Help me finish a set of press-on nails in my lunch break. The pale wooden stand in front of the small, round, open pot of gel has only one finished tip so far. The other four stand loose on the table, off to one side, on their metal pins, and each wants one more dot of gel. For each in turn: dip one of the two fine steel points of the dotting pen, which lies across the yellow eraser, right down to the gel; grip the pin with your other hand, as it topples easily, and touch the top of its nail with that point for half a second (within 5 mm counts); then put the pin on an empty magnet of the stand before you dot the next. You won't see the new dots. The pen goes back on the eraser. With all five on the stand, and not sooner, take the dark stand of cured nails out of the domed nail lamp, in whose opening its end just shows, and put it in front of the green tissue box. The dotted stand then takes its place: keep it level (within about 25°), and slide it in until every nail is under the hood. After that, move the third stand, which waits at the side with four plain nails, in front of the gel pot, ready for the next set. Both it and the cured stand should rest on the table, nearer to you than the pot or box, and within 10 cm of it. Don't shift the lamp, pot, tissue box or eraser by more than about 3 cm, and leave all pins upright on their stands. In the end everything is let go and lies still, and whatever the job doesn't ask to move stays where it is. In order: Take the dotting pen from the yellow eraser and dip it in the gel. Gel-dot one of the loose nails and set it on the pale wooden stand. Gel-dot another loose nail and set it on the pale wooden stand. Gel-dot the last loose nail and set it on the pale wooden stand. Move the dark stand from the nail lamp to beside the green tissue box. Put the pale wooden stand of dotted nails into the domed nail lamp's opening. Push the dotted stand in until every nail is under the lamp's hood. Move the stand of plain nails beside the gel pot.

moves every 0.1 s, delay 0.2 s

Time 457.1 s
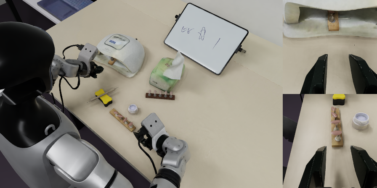C553 R490673347436542564571500571033e498638278 L452672414541565564583503444027e404655364

R501498500
R501498501
R501498501
hold
hold
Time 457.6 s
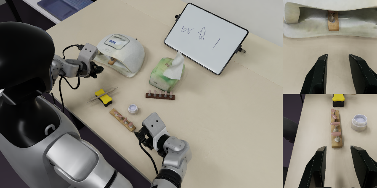C553 R491672347436541564571500571033e498637278 L452672414541565564583503444027e404655364

hold
hold
hold
hold
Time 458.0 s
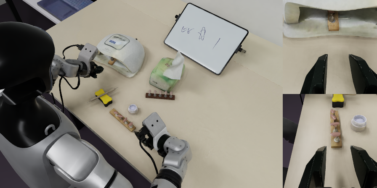C553 R491672347436541565571500570033e498637278 L452672414541565564583503444027e404655364

hold
hold
hold
hold
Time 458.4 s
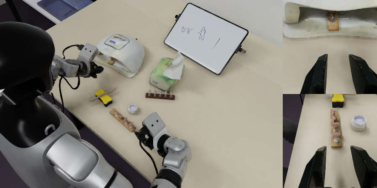C553 R491672347436541565571500571033e498637278 L452672414541565564583503444027e404655364

hold
hold
hold
hold
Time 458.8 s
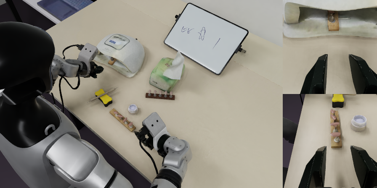C553 R491672347436541565571500571033e498637278 L452672414541565564583503444027e404655364

done
